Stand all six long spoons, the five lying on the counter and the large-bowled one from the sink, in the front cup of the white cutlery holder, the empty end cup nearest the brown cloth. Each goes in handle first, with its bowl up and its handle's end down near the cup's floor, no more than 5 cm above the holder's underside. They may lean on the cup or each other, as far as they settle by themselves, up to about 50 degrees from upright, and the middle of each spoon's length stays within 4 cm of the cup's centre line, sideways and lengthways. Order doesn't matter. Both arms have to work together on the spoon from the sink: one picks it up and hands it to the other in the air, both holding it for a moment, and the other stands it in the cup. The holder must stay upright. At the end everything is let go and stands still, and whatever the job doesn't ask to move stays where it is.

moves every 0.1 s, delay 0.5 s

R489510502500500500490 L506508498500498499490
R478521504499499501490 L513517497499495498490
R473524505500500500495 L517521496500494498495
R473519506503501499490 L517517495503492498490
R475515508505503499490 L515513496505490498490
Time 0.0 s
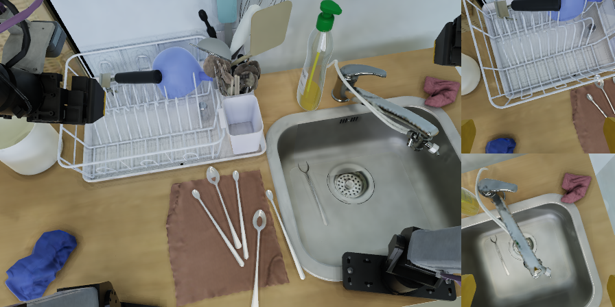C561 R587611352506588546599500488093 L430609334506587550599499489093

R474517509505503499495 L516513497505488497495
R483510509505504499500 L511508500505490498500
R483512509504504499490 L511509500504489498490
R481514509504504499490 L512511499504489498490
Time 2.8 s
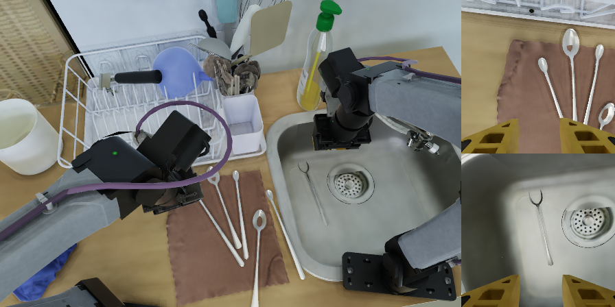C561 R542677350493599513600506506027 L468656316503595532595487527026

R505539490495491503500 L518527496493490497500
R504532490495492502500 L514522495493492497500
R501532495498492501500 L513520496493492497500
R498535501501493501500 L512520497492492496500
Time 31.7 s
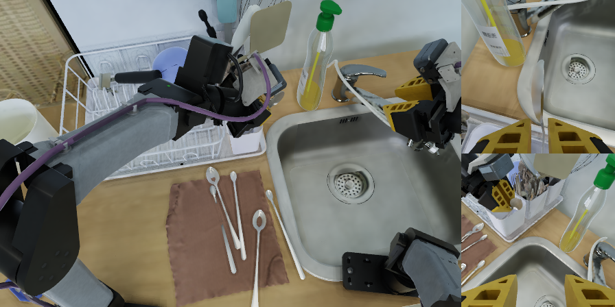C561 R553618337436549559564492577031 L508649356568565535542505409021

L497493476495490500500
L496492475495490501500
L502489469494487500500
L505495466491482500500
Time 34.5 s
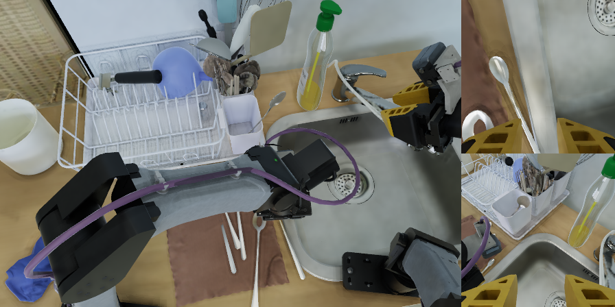C561 R552618336435550556565498576030 L517677316516597520599483502022

L496504486488488506500
L495505486488488506500
L493502488491490506500
L493498489493493505500
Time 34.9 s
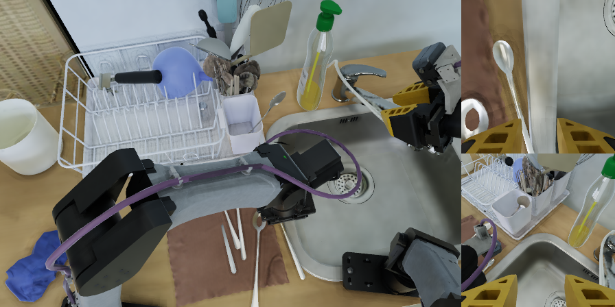C561 R552618336435550556565498576030 L517680314512598513597486517022

L493496491495496505500
L493496492495497505500
L494496492496498505500
L494496492496498505500
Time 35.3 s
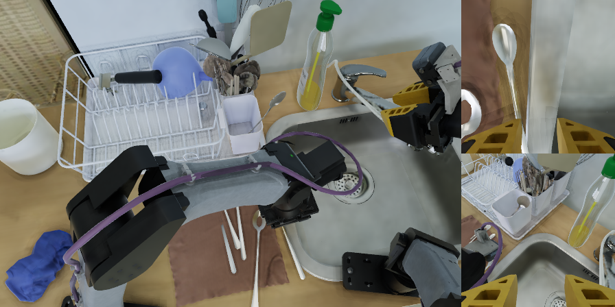C561 R552618336435550556565498576030 L518682313510599507596488526022

L493497492496498505500
L491499493497499505500
L492501494497499504500
L495501496498500503500
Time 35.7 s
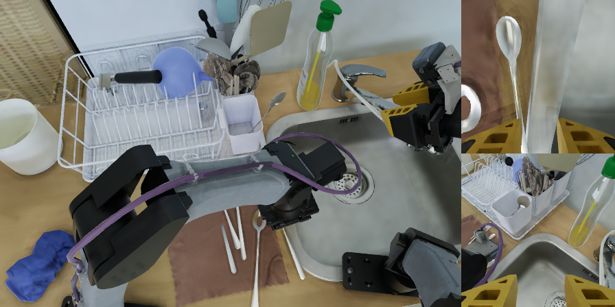C561 R552618336435550556565498576030 L518682312509599506595489529022

L498501498
hold
hold
hold
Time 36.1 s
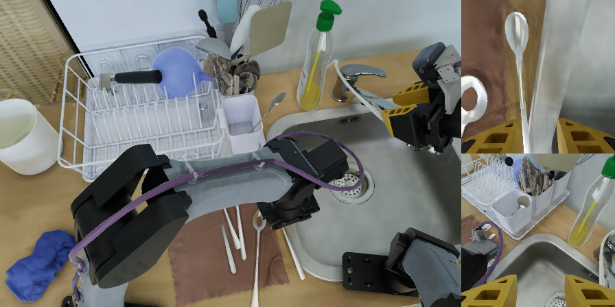C561 R552618336435550556565498576030 L517681311506600503595493532022

L502499500
hold
L500502502
L498504503500500500500
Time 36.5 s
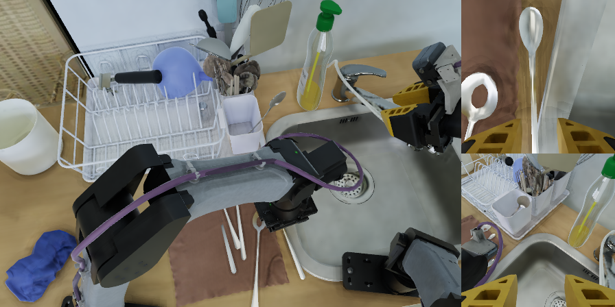C561 R552618336435550556565498576030 L516682310504600502595495532022

L497509502499500502500
L496513501498500503500
L495517500498500504500
L495516500498500504500
L496510501499500502478
L497510501499500502478
L498510502500500501493
L498510502
L497510502
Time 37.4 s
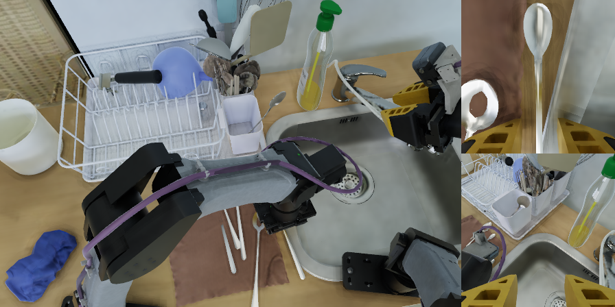C561 R552618336435550556565498576030 L515685310501600500595499532022

L497510502
L500503503501500499496
L502496503502501497496
L502485505507506495496
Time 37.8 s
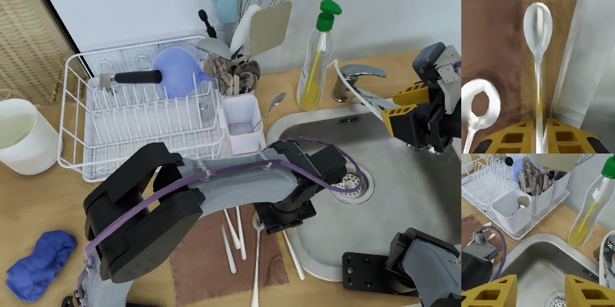C561 R552618336435550556565498576030 L515685310500600500595500532005

L502475507512512493496
L501464513518517492496
L499454518522520491496
L501447523524521489496
L501447526525522489496
L499449528525522490496
L499450529526521491496
L498449531526521491496
L498447533527520490496
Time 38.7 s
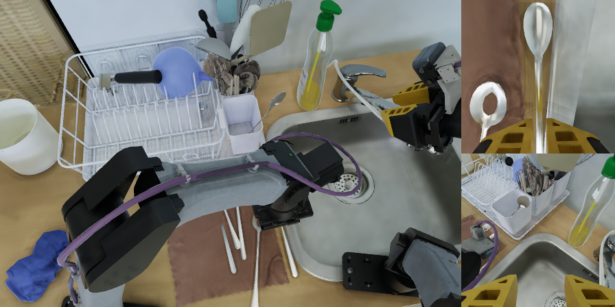C561 R552618336435550556565498576030 L514679312506599509598493519005

L498446534527521490496
L499445534527521490496
L499444534527521489496
L500444532527521489496
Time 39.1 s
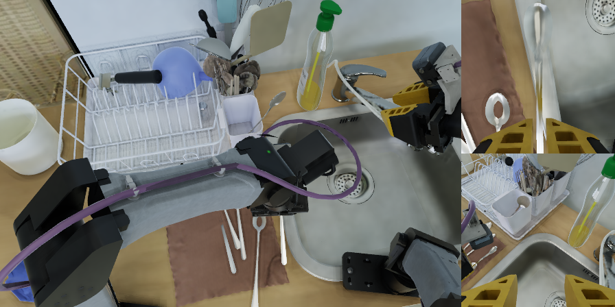C561 R552618336435550556565498576030 L514668317517596523599484495005

L501443530527522488496
L503442528527523487496
L504441527527523487496
L504439527528524487496
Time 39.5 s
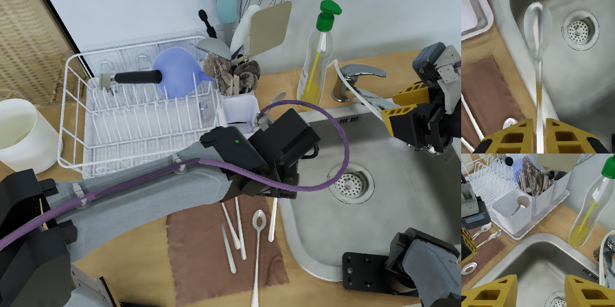C561 R552618336435550556565498576030 L512656326530588537594480471005

L505437526528524487496
L505436525529525486496
L505433524529525486496
L506429524531525485496
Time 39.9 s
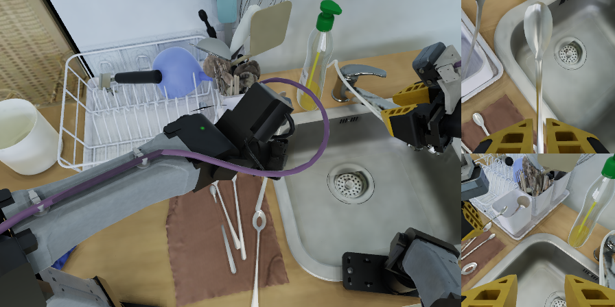C561 R552618336435550556565498576030 L510647334540580544587482454005

L506424523532525484496
L509429516528520485496
L509426517529520485496
L508427518529521486496
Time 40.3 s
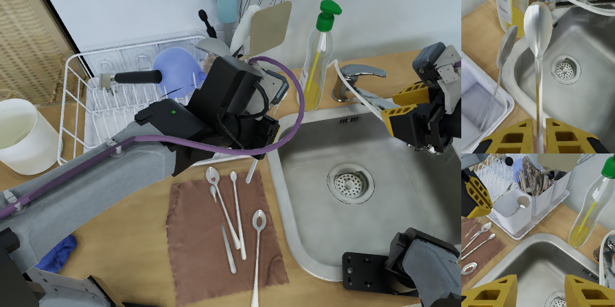C561 R552618336435550556565498576030 L508639343555569546573486434005

L505425522531523486496
L505438518526518488496
L507453507520513491496
L508464498516510493496
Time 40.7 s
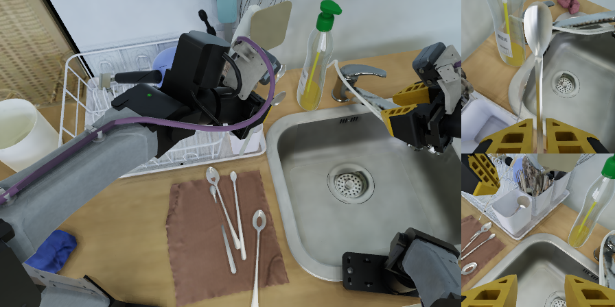C561 R552618336435550556565498576030 L508631349567559545561490422005

L507466498514507493496
L506466500513505493496
L505467501513504494496
L504470501512503494496
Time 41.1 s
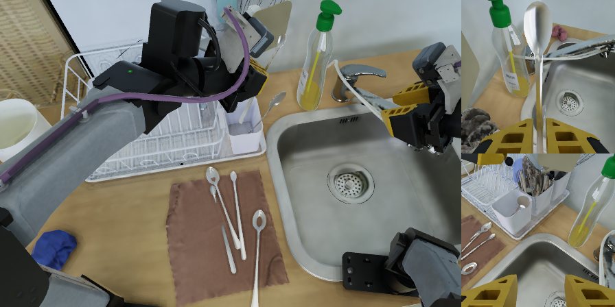C561 R552618336435550556565498576030 L507620356577547543549498413005

L503474501510502495496
L501479500507500496496
L499484499505500498496
L498488499503499499496
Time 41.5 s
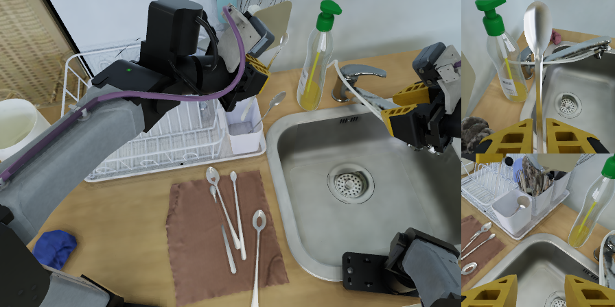C561 R552618336435550556565498576030 L508618356581544540544501410005

L498492499
L499497499
L499502500
L499504501
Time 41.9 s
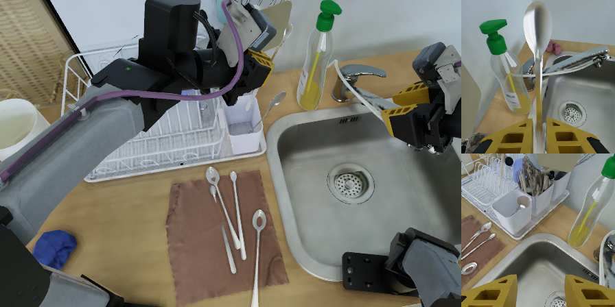C561 R552618336435550556565498576030 L509614356583538541542506410005

L499504501
L499504501
L499504501
L499504501
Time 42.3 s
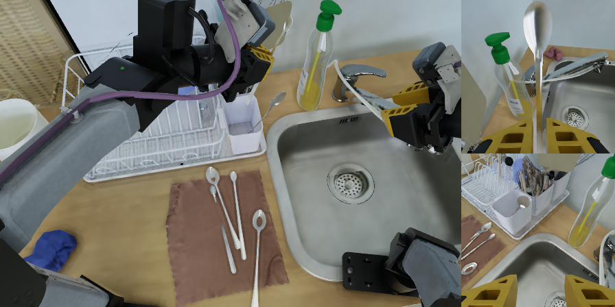C561 R552618336435550556565498576030 L509611356583536542542508410005

L499504500
L499503500
L499503500
L500503500
L500503500
L500503500
L500503499
L499517504
L497531509
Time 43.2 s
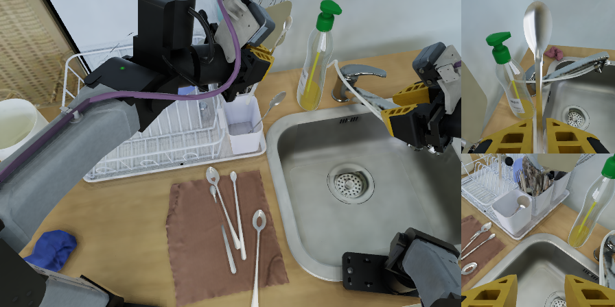C561 R552618336435550556565498576030 L509611356583536543543508410005

L496541513
L498552513
L499556514
L500554511500502500496
L499552505501503500496
L498549500502503499496
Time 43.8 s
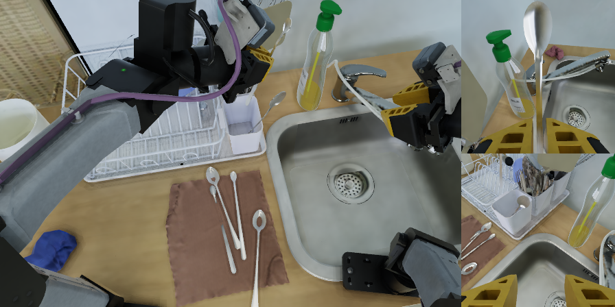C561 R552618336435550556565498576030 L509613356583536543543508410005

L497544497502503499496
L497542497502503499496
L497539497503503498496
L497535497503503498496
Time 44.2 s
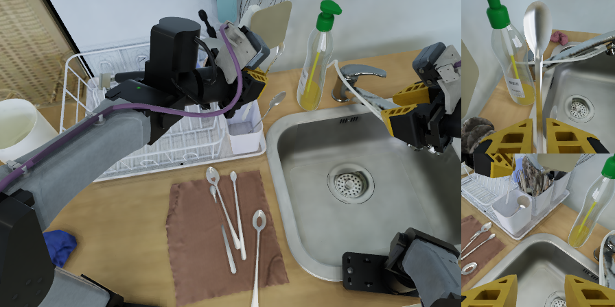C561 R552618336435550556565498576030 L507628359581540543545505411005

L498532497502503498496
L499522498502503499518
L500515498502503499518
L500512498501503499514
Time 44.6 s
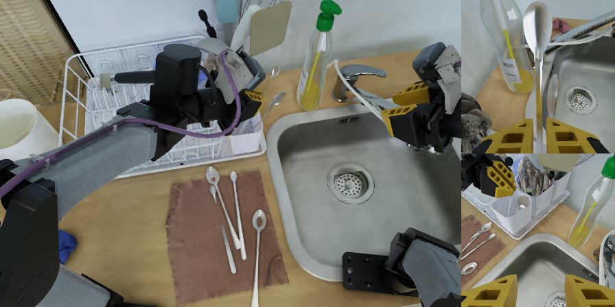C561 R552618336435550556565498576030 L506639358581540543545506411005

L499514497500503499500
L499516496499503500500
L499516496499503500500
L495512483493498503500
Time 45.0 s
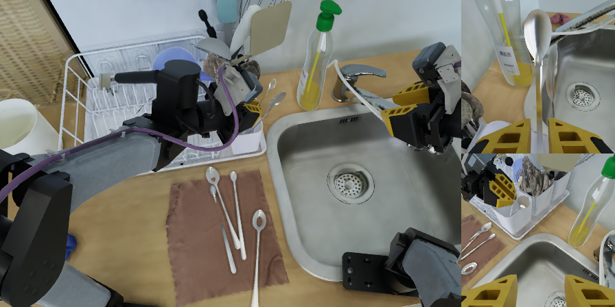C561 R552618336435550556565498576030 L505645357581539544545507411015

L491502471488492506500
L493499460485488508500
L495497454484485508500
L496505461485486508500
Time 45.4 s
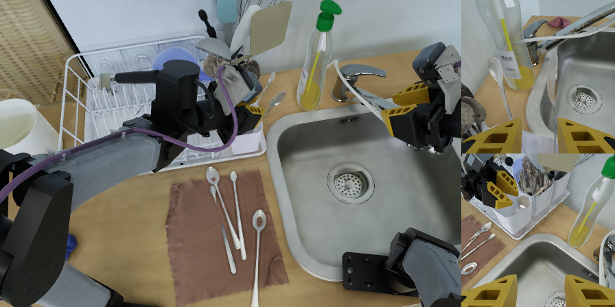C561 R552618336435550556565498576030 L505646357582538543544508411022

L493522463481483510500
L491530465479480512500
L490525470482482510500
L489524470483481510500
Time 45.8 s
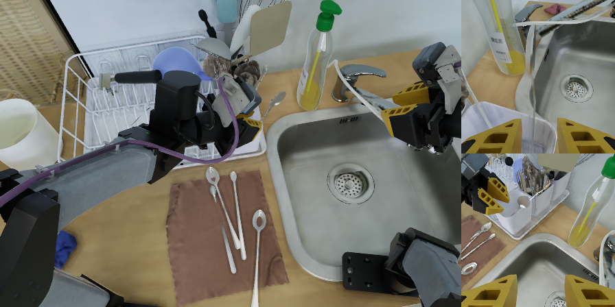C561 R552618336435550556565498576030 L504646350578544544547504412022

L488525470483479510500
L488520477486482509500
L488522475485482510500
L486523476484480511500
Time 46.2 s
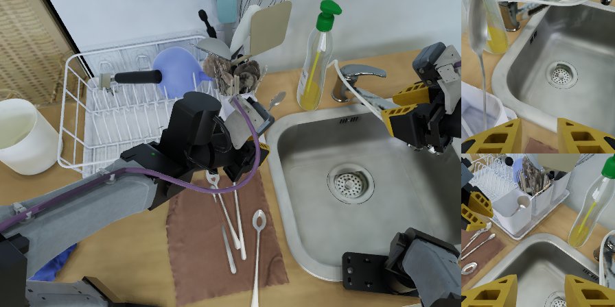C561 R552618336435550556565498576030 L507650337571556543555495417022

L487526473482478512500
L489527470481478513500
L488527474480476514500
L489524477481476514500
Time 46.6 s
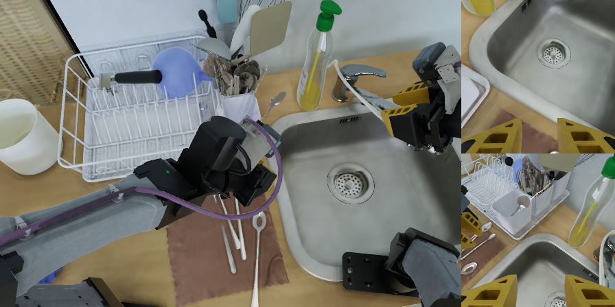C561 R552618336435550556565498576030 L508658327560568541565488425022

L490518478482476514500
L490516477482476514500
L489515478482477515500
L488513480483478515500
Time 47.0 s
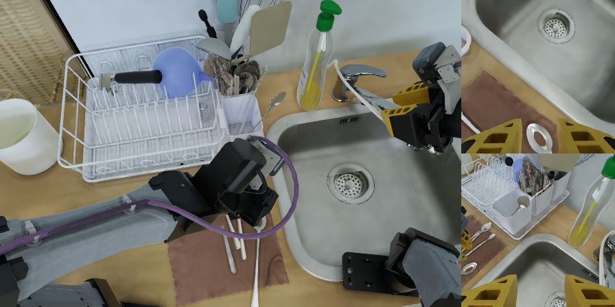C561 R552618336435550556565498576030 L507667317546581536577483439022

L487509484487482513500
L487507485488484512500
L488505486489486512500
L490505487489487511500
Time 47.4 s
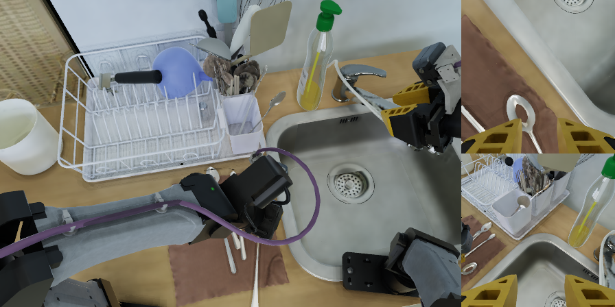C561 R552618336435550556565498576030 L507672311534590527587481454022

L490503487490489510500
L489504487489490510500
L489504487488489511500
L490505488487489512500
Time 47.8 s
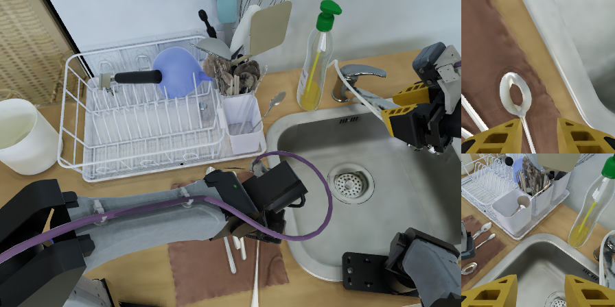C561 R552618336435550556565498576030 L507677307522596519595484472022

L489504489489490511500
L488501490492493509500
L487498491495495508500
L488496493496496508500
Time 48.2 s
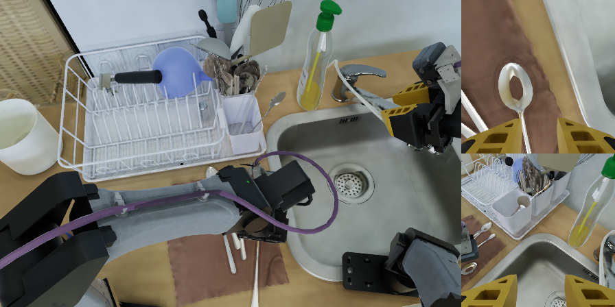C561 R552618336435550556565498576030 L507679305516598512597486482022

L489496494497497507500
L489496495497497507500
L489498495498498507500
L489500495498499506500
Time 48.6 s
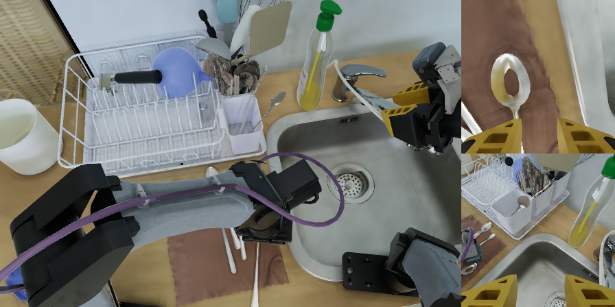C561 R552618336435550556565498576030 L508681304513599506599488487022

L490501496498499505500
L492501498499500504500
L496501499
hold
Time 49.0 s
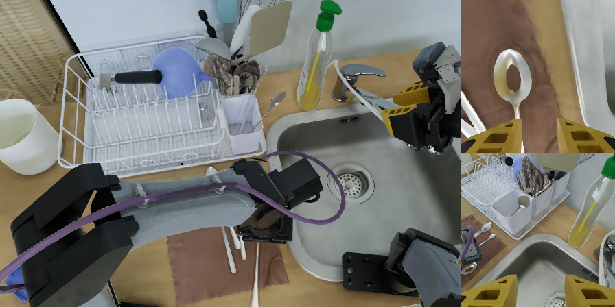C561 R552618336435550556565498576030 L507680303511599505599490490022

hold
L501499502
L501499502
hold
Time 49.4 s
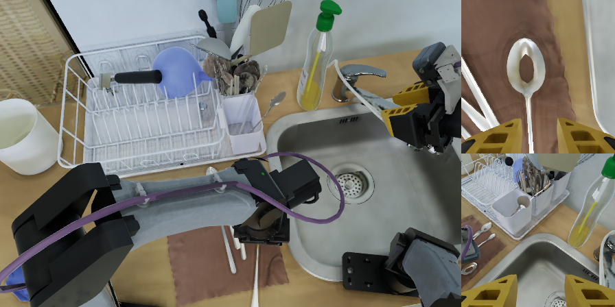C561 R552618336435550556565498576030 L505680302507600502599494491022

hold
hold
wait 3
L498506499499500501500
L497512498498500503500
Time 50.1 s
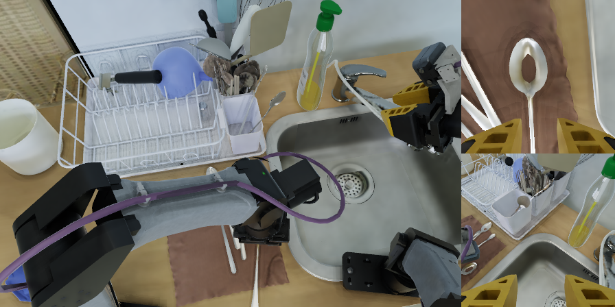C561 R552618336435550556565498576030 L505680302506600503599494491022

L495516497497500505500
L495518497497500505500
L495515497497500505500
L495514497497500504500
L497509498498500503478
L497509498499500502478
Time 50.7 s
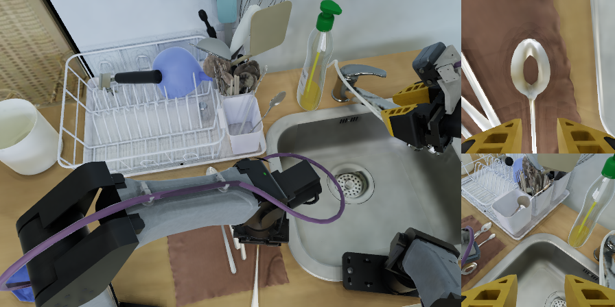C561 R552618336435550556565498576030 L504681302504600502600496491022

L495509497498500502493
L495509497
L494509497
L495509497
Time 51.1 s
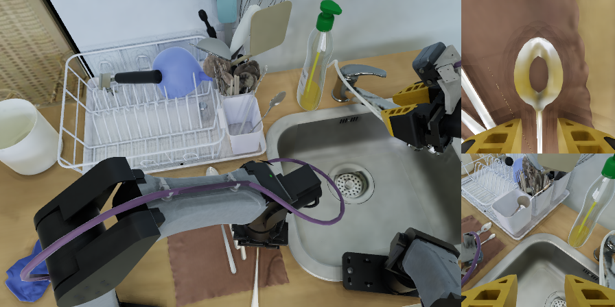C561 R552618336435550556565498576030 L503685302499600499600500491015

L497502498500500500496
L500495499501500498496
L500482503506505495496
L500469508511509492496
L501455516516514488496
L504445523520517485496
L505444529522518485496
L505447532522518486496
L504450535522518487496
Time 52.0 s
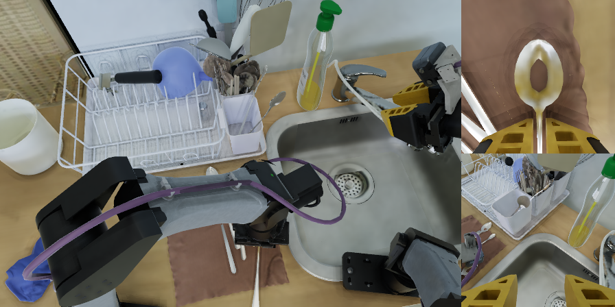C561 R552618336435550556565498576030 L503684302500600501599500489005

L505448537523519486496
L508445538524520485496
L510442539525520483496
L512440540526520483496
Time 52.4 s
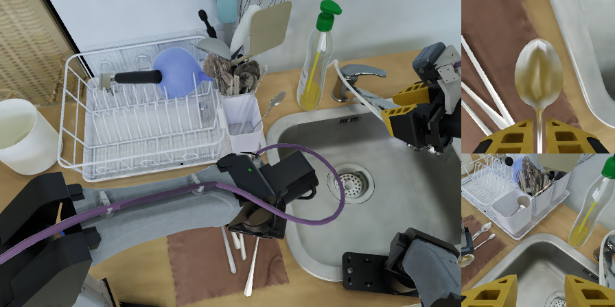C561 R552618336435550556565498576030 L504670307512598515596492475005

L514438539526521482496
L516435538526522480496
L518431538526523479496
L520426538527524478496
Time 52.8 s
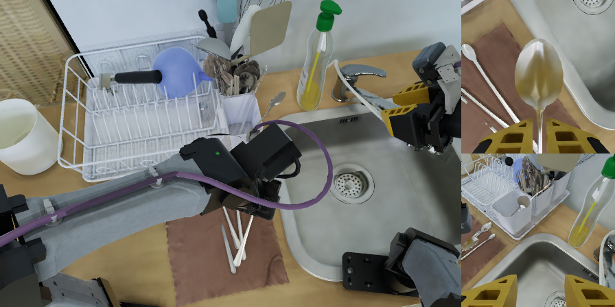C561 R552618336435550556565498576030 L503658318526592529589489456005

L521435527523519481496
L522430526525520480496
L521426527526521479496
L519432523523517481496
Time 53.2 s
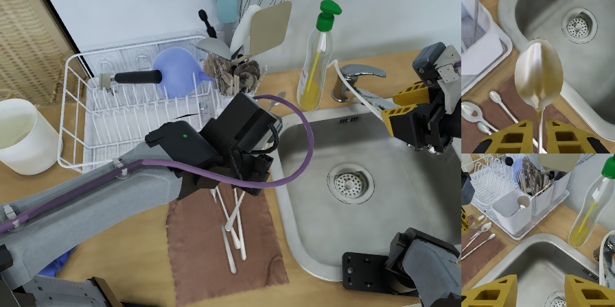C561 R552618336435550556565498576030 L502650328536585538582490443005

L517426528525517480496
L518425528527520480496
L518421533529522479496
L516434526525518482496
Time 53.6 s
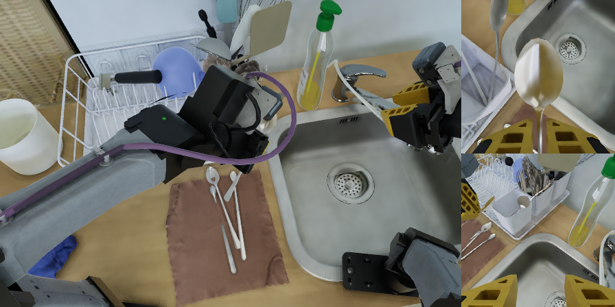C561 R552618336435550556565498576030 L504641337552575541570491429005

L517435523525519483496
L517433522526521483496
L515437518523518484496
L511446511520513487496
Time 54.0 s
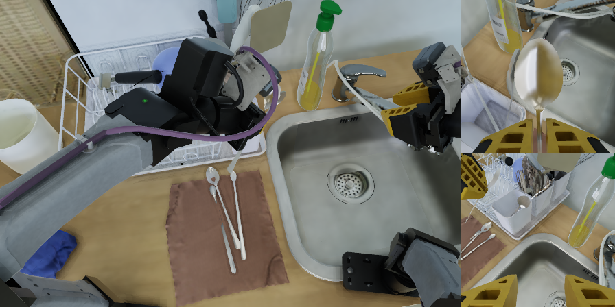C561 R552618336435550556565498576030 L505631345563564544562493422005

L510457500516510490496
L510462498513508491496
L509463499513507492496
L508464500512506492496
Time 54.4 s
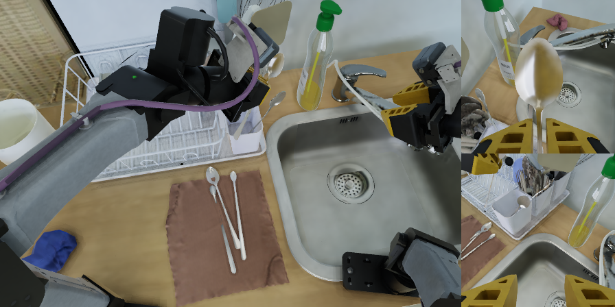C561 R552618336435550556565498576030 L507620355575550543550499413005

L507467501511505493496
L505474500509503494496
L502482500506502496496
L500489499504501498496
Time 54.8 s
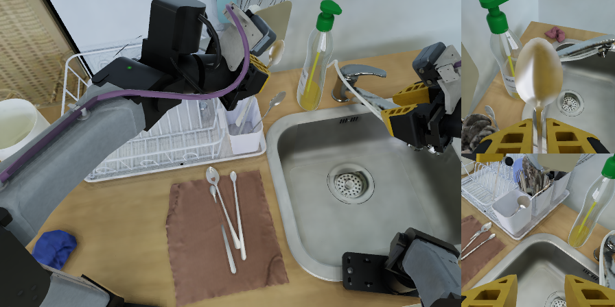C561 R552618336435550556565498576030 L508618356578547542547501412005

L499493499
L499495499
L498496499
L498496499
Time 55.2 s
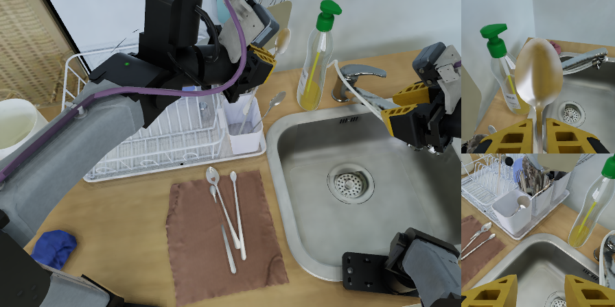C561 R552618336435550556565498576030 L510612356583538541542505410005

L498497499
L498498499
hold
hold
